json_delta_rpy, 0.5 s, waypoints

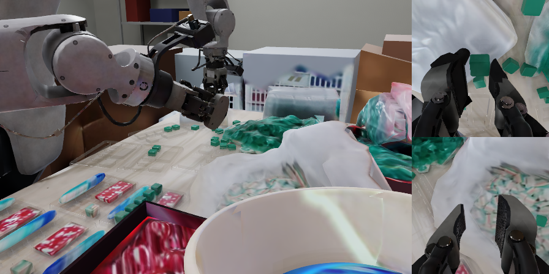R 473 -47 189, 59 69 -42, 74 -67 -6, 30. L 332 442 72, 0 0 -100, 88 -48 0, 17. Camera 627 -610 352, -28 90 -34, 96 30 -1

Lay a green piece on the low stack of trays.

{"right": {"position": {"x": -8.6, "y": 2.2, "z": 8.3}, "rotation": {"roll": 6.5, "pitch": -7.1, "yaw": 5.8}, "grip": 0.26}, "left": {"position": {"x": -2.5, "y": 12.2, "z": -4.3}, "rotation": {"roll": -0.2, "pitch": 0.1, "yaw": -7.5}, "grip": 0.00}}
